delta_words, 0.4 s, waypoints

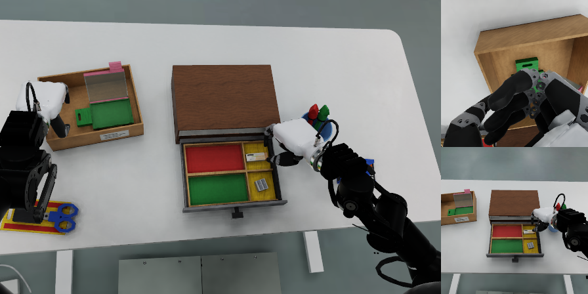R 245 820 305, -60 80 -7, -14 -2 99, 27, tips -45 123 184, -47 171 203, -49 123 148, -68 130 138, -87 137 128. L -196 810 362, 36 92 13, -13 -9 99, 48, tips 36 105 189, 38 187 200, 43 125 148, 65 130 140, 85 134 133. Camera 911, 15 92 35, 99 -17 0

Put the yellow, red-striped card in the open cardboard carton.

R right 1 tipaway 0 open 6t500500500i500500500l500500500 L left 41 up 1 near 90 tipnear 2 cw 3 open 6t500500500i500500500
